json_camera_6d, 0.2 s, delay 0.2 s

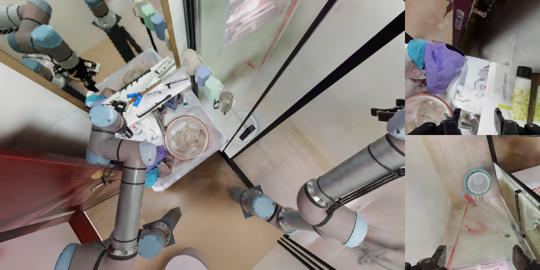R 582 -90 651, -16 -24 96, -94 32 -8, 88. L -365 -34 950, -14 9 99, -71 -70 -4, 47. Camera 1459, 0 -21 -98
{"right": {"position": [0.582, -0.090, 0.651], "rotation": [0.288, 0.917, 0.276, -0.944, 0.320, -0.077], "gripper": 0.088}, "left": {"position": [-0.365, -0.034, 0.950], "rotation": [-0.688, 0.707, -0.164, -0.712, -0.701, -0.037], "gripper": 0.047}}

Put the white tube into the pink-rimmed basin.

{"right": {"position": [0.582, -0.090, 0.651], "rotation": [0.288, 0.917, 0.276, -0.944, 0.320, -0.077], "gripper": 0.088}, "left": {"position": [-0.370, -0.103, 0.976], "rotation": [-0.782, 0.586, -0.213, -0.601, -0.799, 0.005], "gripper": 0.048}}
